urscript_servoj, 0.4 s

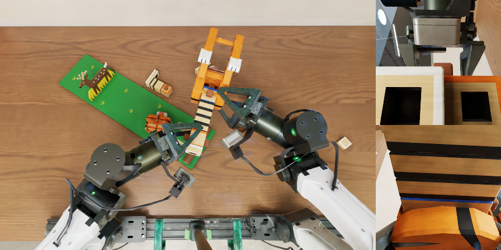R joints 19 68 28 48 -43 -90, 294 -44 307, 51 86 9, -13 -2 99, 73. L joints -34 46 25 20 29 96, 215 14 304, 47 -88 -2, 8 6 -99, 63. Camera 65 33 784, 33 -1 -95, -1 -100 0
servoj([0.3236, 1.1926, 0.4814, 0.8327, -0.7442, -1.5791]) # right
rq_move(52) # right
servoj([-0.5987, 0.8067, 0.4425, 0.3549, 0.4999, 1.6771]) # left
rq_move(80) # left

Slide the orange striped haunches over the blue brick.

servoj([0.3260, 1.1963, 0.4850, 0.8149, -0.7971, -1.5797]) # right
rq_move(166) # right
servoj([-0.5980, 0.7892, 0.4596, 0.3822, 0.4921, 1.6838]) # left
rq_move(192) # left
